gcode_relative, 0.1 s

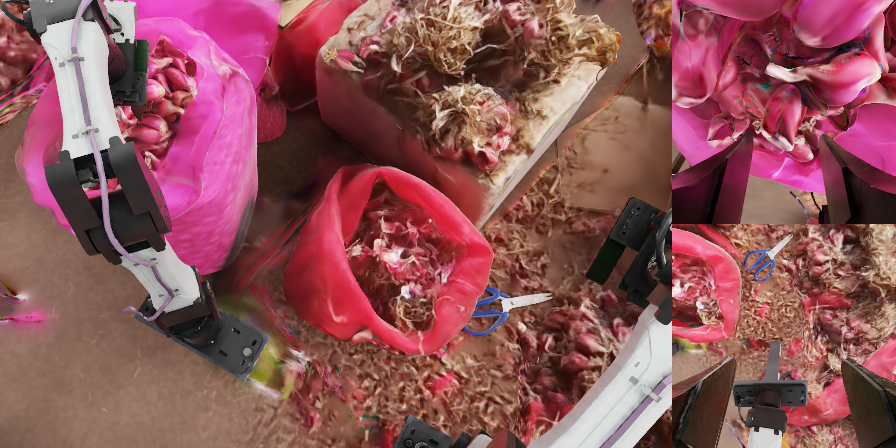R 272 -278 618, 47 -2 -88, -2 -100 1, 87. L 210 472 486, 13 14 -98, 48 -88 -7, 52. Camera -68 -54 1385, 29 16 -94, 48 -88 0

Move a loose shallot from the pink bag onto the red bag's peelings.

T2 G91 G1 X0.2 Y0.4 Z-2.6 A0.0 B0.0 C0.0 S52.2
